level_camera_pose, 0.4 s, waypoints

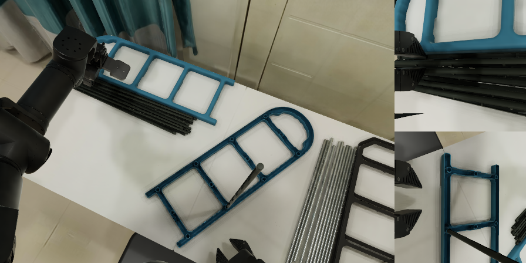R 81 819 2, -33 81 48, 82 0 57, 35. L -368 847 558, -32 91 27, -38 14 -92, 17. Camera 888, 0 92 39, 100 0 0
R520705251467581548582500557035 L408712389468591527462514408017

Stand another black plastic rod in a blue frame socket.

R520705251467582547582500558035 L408715390468591527462514409017
